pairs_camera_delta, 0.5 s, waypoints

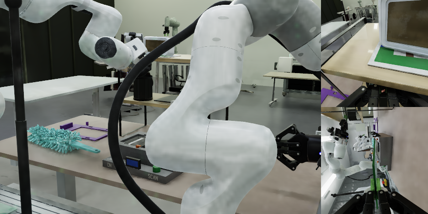R 300 110 1017, -88 -1 48, 9 98 18, 5. L -75 -148 1447, 28 11 95, 96 6 -29, 10. Camera 458, 0 -98 -22

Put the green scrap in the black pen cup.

R: position x=+0 y=+0 z=+0 grip=-5 | L: position x=-1 y=-1 z=-2 rotation rx=+0.3 ry=-0.3 rz=-0.2 grip=+24
